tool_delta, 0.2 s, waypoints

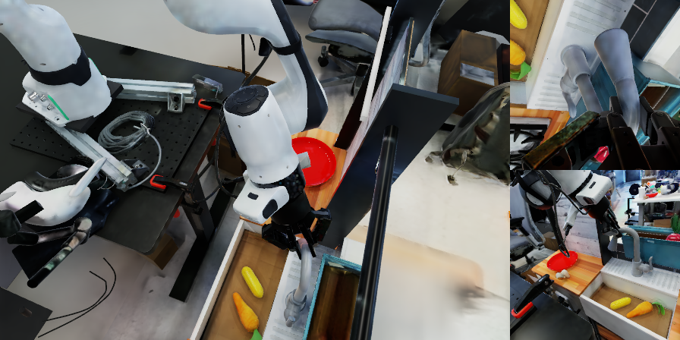R 103 611 193, 34 86 -38, 94 -32 13, 21. Camera 914, 0 84 54, 100 0 0

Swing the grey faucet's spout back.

R501502501500501503540
